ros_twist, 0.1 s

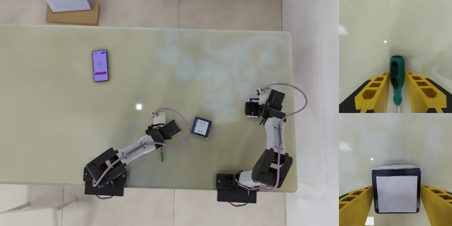R 354 -392 53, 31 0 -95, 4 -100 1, 86. L 233 61 28, 32 -1 -95, 10 -99 5, 29. Camera 133 14 1422, 12 1 -99, 5 -100 0

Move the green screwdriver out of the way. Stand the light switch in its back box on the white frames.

right_twist: {linear: {x: 0.000, y: 0.000, z: 0.000}, angular: {x: -0.01, y: -0.02, z: 0.00}}
right_gripper: {position: 0.070}
left_twist: {linear: {x: 0.000, y: 0.000, z: 0.000}, angular: {x: 0.00, y: 0.00, z: 0.00}}
left_gripper: {position: 0.008}
